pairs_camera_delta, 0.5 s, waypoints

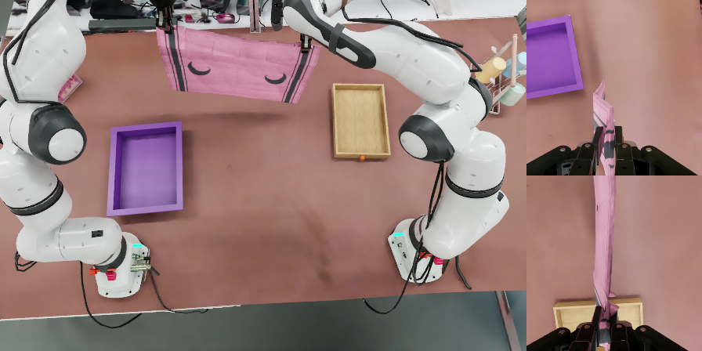R 133 -403 1071, 7 32 94, 6 -95 32, 13. L -281 -442 1009, -12 29 95, 8 -95 30, 13. Camera 1258, -1 -32 -95

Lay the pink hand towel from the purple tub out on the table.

R: position x=+31 y=-6 z=+8 rotation rx=-1.0 ry=+5.7 rz=-1.2 grip=-13 | L: position x=+28 y=-3 z=+61 rotation rx=-1.3 ry=+4.4 rz=-1.2 grip=-13
